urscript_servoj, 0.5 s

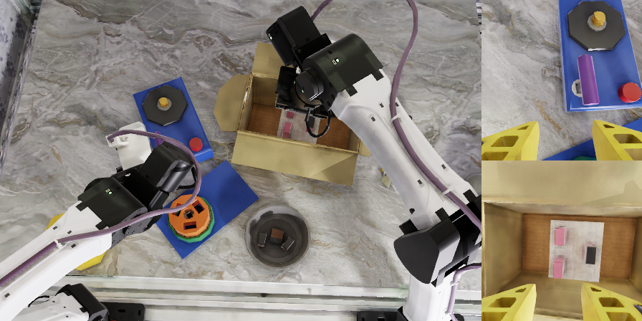R joints 34 114 120 -77 8 41, 378 -79 223, 34 6 -94, -14 -98 -11, 32. L joints -41 72 49 -40 -34 -54, 277 197 146, 64 19 -75, 37 -93 8, 36. Camera -3 -5 935, 35 3 -94, 4 -100 -2
servoj([0.5886, 1.9864, 2.0880, -1.3508, 0.1422, 0.7196]) # right
rq_move(169) # right
servoj([-0.7169, 1.2523, 0.8579, -0.7054, -0.5864, -0.9401]) # left
rq_move(156) # left

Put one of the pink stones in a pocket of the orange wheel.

servoj([0.5711, 2.0802, 2.0885, -1.3991, 0.1386, 0.7326]) # right
rq_move(170) # right
servoj([-0.7169, 1.2522, 0.8581, -0.7086, -0.5864, -0.9401]) # left
rq_move(151) # left
